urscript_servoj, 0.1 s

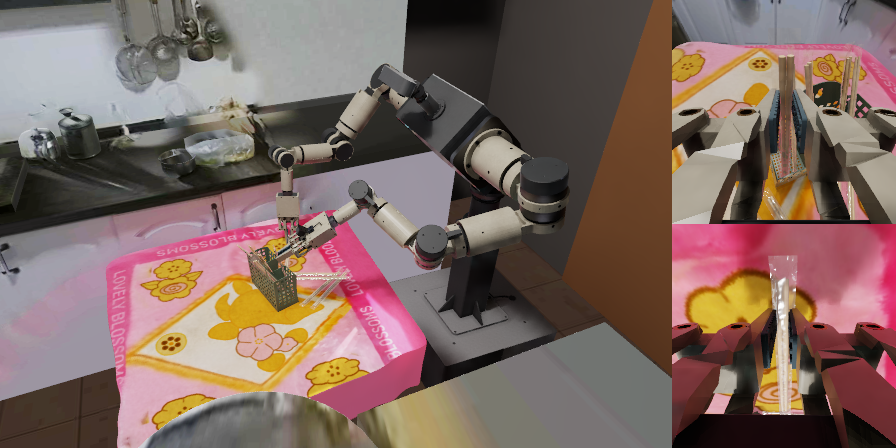R joints -7 91 83 -60 12 93 117, 492 -244 17, 6 15 -99, -94 34 -1, 10. L joints -33 100 151 62 -15 -75 122, 597 70 199, 84 -11 -53, -10 -99 6, 10. Camera 851 1239 1125, -29 -77 -56, -94 35 0
servoj([-0.1178, 1.5802, 1.4486, -1.0464, 0.2121, 1.6161, 2.0410]) # right
rq_move(222) # right
servoj([-0.5712, 1.7524, 2.6288, 1.0899, -0.2617, -1.3169, 2.1297]) # left
rq_move(222) # left

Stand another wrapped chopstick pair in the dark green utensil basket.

rq_move(233) # right
servoj([-0.5669, 1.7531, 2.6248, 1.0850, -0.2604, -1.3131, 2.1347]) # left
rq_move(236) # left
